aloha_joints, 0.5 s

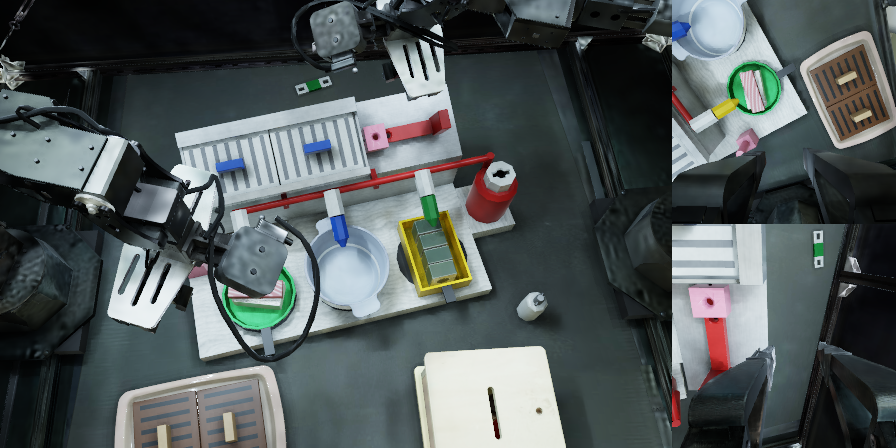R joints -19 4 -4 -17 70 -28, 197 -59 255, 37 23 -90, 89 19 41, 29. L joints -15 -8 6 0 90 3, -77 171 253, 0 -3 -100, -94 33 -1, 29. Camera -283 18 805, 42 0 -91, -5 -100 -2
[-0.265, -0.144, 0.109, 0.001, 1.570, 0.053, 0.46, -0.331, 0.062, -0.078, -0.291, 1.228, -0.490, 0.46]

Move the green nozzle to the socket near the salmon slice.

[-0.189, -0.038, 0.032, 0.049, 1.494, 0.311, 0.60, -0.435, 0.019, -0.046, -0.271, 1.201, -0.573, 0.46]
